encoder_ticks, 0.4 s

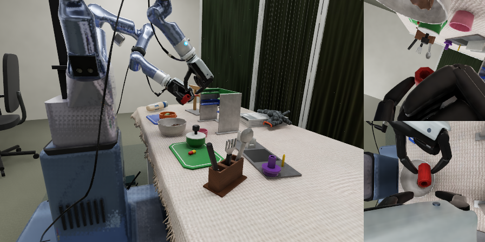R joints 108 -66 16 -106 65 54 -55, 363 -26 181, -35 30 -89, 93 3 -35, 36, tips -11 69 132, -10 126 138, -16 85 83, -34 84 78, -53 89 76. L joints -68 -87 -4 -118 18 71 -11, 345 15 140, -5 -97 -24, 94 4 -34, 24, tips 20 71 127, 24 120 133, 23 85 77, 39 86 69, 57 92 62. Camera 102 -782 286, 27 92 -28, 96 -28 0
3276,1303,2230,841,2792,2668,1417,36,-11,69,132,-10,126,138,-16,85,83,-34,84,78,-53,89,76,1273,1058,1999,709,2251,2858,1928,24,20,71,127,24,120,133,23,85,77,39,86,69,57,92,62

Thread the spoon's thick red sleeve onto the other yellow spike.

3272,1302,2239,840,2780,2661,1436,42,-11,69,132,-10,126,138,-16,85,83,-34,84,78,-53,89,76,1273,1058,1999,709,2251,2858,1928,1,20,71,127,24,119,133,23,85,77,39,86,69,57,92,62
